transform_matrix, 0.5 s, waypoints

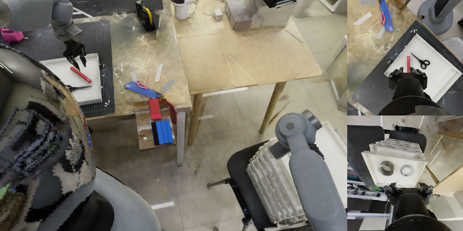R 586 -366 100, 48 -31 -82, 54 84 0, 101. L 480 575 58, -1 -2 -100, -99 15 1, 29. Camera 9 -168 950, 45 26 -86, 51 -86 0
right matrix: -0.686 0.543 0.484 0.586 0.446 0.840 -0.310 -0.366 -0.575 0.003 -0.818 0.100; gripper: 0.101
left matrix: -0.148 -0.989 -0.013 0.480 -0.989 0.148 -0.025 0.575 0.027 0.009 -1.000 0.058; gripper: 0.029

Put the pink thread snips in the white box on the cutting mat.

right matrix: -0.686 0.543 0.484 0.586 0.446 0.840 -0.311 -0.366 -0.576 0.003 -0.818 0.100; gripper: 0.102
left matrix: -0.149 -0.989 0.022 0.547 -0.989 0.149 -0.006 0.383 0.003 -0.023 -1.000 0.076; gripper: 0.038
